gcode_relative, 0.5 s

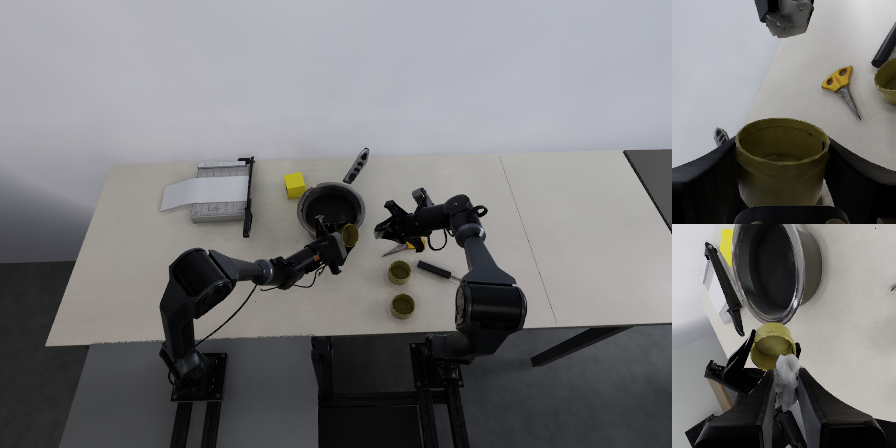R 295 -176 210, 28 70 -66, -40 -54 -74, 18. L 320 -86 152, 61 -73 -31, -67 -25 -70, 60. Camera -191 -31 1031, 53 -3 -85, -5 -100 0

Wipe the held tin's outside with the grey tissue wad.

T1 G91 G1 X3.1 Y19.8 Z-10.7 A2.7 B3.6 C-0.3 S0.0
T2 G91 G1 X0.0 Y0.0 Z0.0 A0.0 B0.0 C0.0 S20.3
